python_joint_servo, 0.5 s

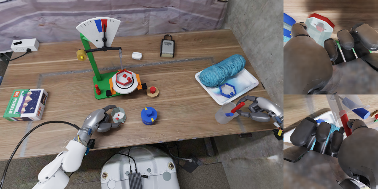R joints -108 -42 40 -97 2 28 22, 359 -465 120, 29 61 -74, -88 48 5, 12, tips -40 -154 232, -40 -175 234, -14 -136 142, 7 -136 145, 23 -141 130. L joints 75 47 26 -113 17 3 11, 424 74 31, 16 -73 -67, 98 21 1, 59, tips -43 131 233, -43 205 234, -12 139 144, 10 141 147, 28 145 133. Camera 98 -4 788, 50 -7 -86, -13 -99 0
right.servo_j([-1.881, -0.725, 0.697, -1.689, 0.029, 0.490, 0.385])
right.gripper.move(0.012)
right.move_thumb(-0.040, -0.154, 0.232)
right.move_index(-0.040, -0.175, 0.234)
right.move_middle(-0.014, -0.136, 0.142)
right.move_ring(0.007, -0.136, 0.145)
right.move_little(0.023, -0.141, 0.130)
left.servo_j([1.305, 0.823, 0.454, -1.979, 0.291, 0.055, 0.201])
left.gripper.move(0.059)
left.move_thumb(-0.043, 0.131, 0.233)
left.move_index(-0.043, 0.205, 0.234)
left.move_middle(-0.012, 0.139, 0.144)
left.move_ring(0.010, 0.141, 0.147)
left.move_little(0.028, 0.145, 0.133)

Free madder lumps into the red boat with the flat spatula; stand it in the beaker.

right.servo_j([-1.865, -0.727, 0.677, -1.669, 0.022, 0.497, 0.379])
right.gripper.move(0.038)
right.move_thumb(-0.044, -0.147, 0.235)
right.move_index(-0.042, -0.180, 0.235)
right.move_little(0.023, -0.142, 0.130)
left.gripper.move(0.016)
left.move_thumb(-0.043, 0.130, 0.233)
